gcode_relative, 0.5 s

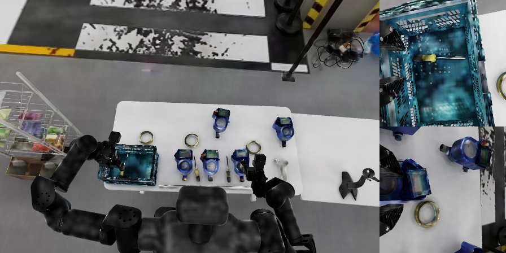R 361 -296 180, 64 -2 -77, -4 -100 0, 43. L 308 419 194, -4 2 -100, -16 -99 -1, 42. Camera 18 45 1450, 40 -1 -92, 3 -100 2

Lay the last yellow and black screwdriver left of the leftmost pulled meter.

T1 G91 G1 X0.0 Y0.0 Z0.0 A0.0 B0.0 C0.0 S43.2
T2 G91 G1 X-0.5 Y10.1 Z-10.0 A-0.2 B1.3 C-0.7 S43.3
